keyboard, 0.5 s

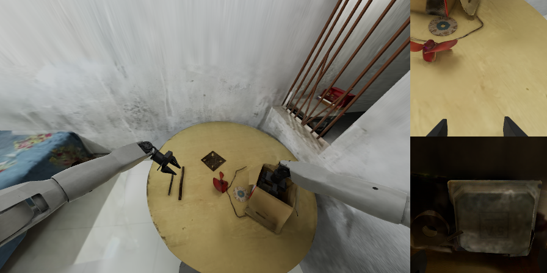R 425 739 340, 1 100 0, -84 1 55, 89. L -159 582 357, 79 53 -32, -38 -1 -93, 43. Base. Camera 817, 0 67 74, 100 0 0

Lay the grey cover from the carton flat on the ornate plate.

R> a1 f3 s1
